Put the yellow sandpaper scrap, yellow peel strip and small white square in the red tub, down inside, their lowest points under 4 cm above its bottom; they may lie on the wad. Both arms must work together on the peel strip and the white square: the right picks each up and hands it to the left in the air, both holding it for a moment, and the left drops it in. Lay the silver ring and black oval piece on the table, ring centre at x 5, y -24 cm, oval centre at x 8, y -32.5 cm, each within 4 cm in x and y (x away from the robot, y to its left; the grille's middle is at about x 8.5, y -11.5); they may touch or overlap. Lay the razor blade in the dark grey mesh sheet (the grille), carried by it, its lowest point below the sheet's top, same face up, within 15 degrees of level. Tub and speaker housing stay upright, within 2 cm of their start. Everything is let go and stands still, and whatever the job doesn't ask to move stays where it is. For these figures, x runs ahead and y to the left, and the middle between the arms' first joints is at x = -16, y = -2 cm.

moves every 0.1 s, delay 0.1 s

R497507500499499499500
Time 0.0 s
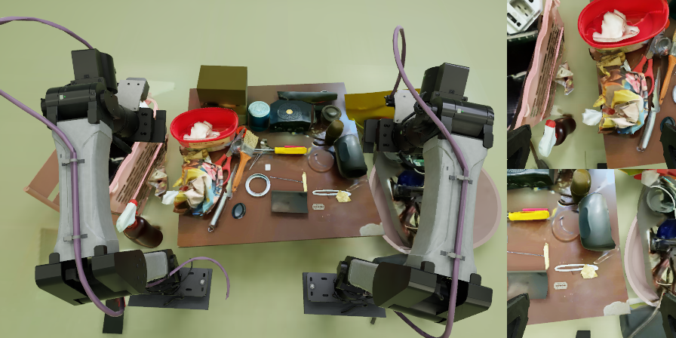C562 R577641340502589545600500495090 L440642345503586551600499495090

R494514500499497499500
R493524500496487495500
R494527501494477491500
R495534502493468487464
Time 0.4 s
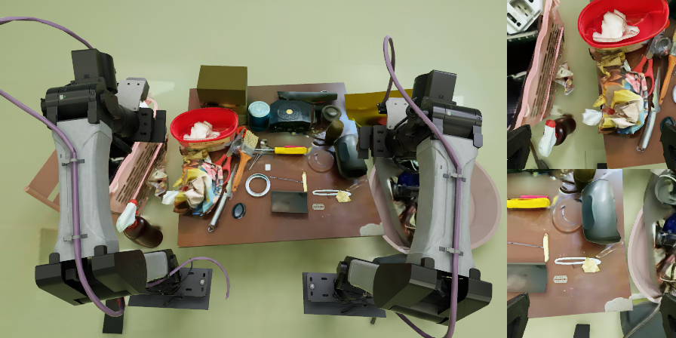C562 R575649339500592539600499504090 L440642345503586551600499495090

R495543503492463486464
R495553504490460485482
R496555505490459485500
R497550506492460487500
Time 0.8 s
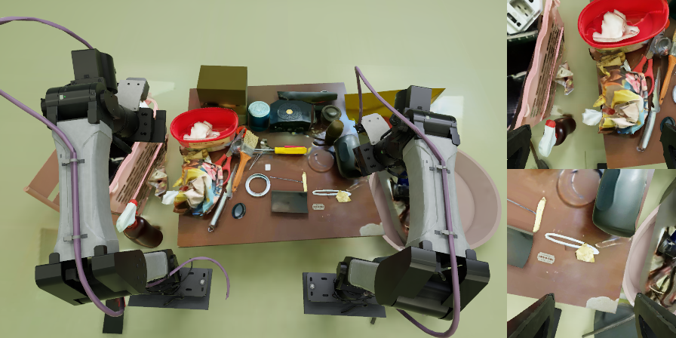C562 R572669338498597524589491544054 L440642345503586551600499495090

R498544507494463489500
R499539507495465491500
R499538506495466493500
R498539505494466494500
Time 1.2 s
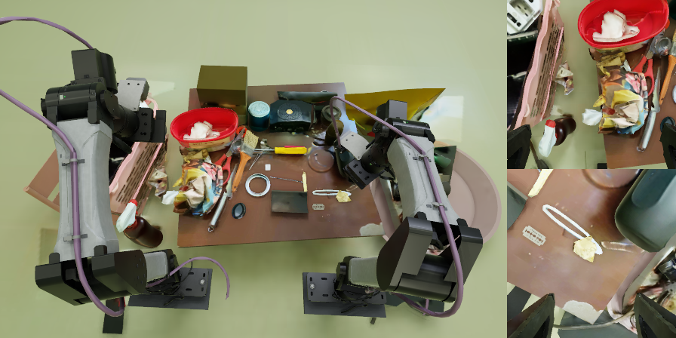C562 R571681338499599516572490568054 L440642345503586551600499495090

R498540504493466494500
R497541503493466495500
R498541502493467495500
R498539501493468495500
